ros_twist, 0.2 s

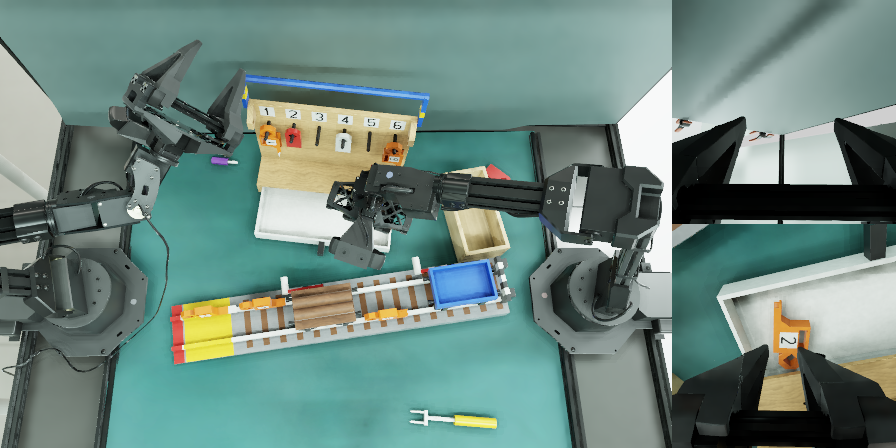R 141 -52 84, 5 0 -100, 34 94 2, 21. L 214 164 469, 76 -52 39, 1 62 79, 66. Camera -198 26 1035, 33 -2 -94, -1 -100 1

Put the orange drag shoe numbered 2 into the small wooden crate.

right_twist: {linear: {x: -0.008, y: 0.004, z: -0.030}, angular: {x: 0.02, y: 0.06, z: -0.03}}
right_gripper: {position: 0.020}
left_twist: {linear: {x: 0.000, y: 0.000, z: 0.000}, angular: {x: 0.00, y: 0.00, z: 0.00}}
left_gripper: {position: 0.067}
